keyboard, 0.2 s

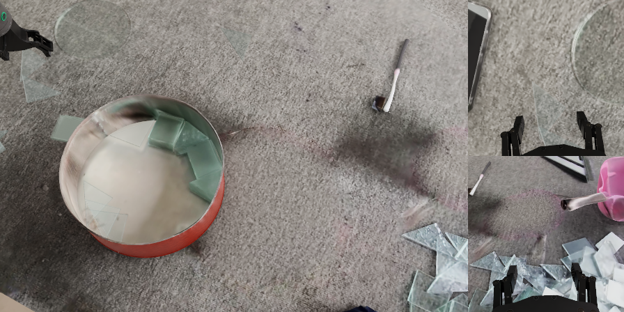R 452 679 148, 17 56 81, 98 2 -21, 72. L -399 788 593, -3 97 26, 99 0 12, 72. Camera 826, 0 90 43, 100 0 0

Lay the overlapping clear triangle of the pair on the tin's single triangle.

L> a1 f5 w1
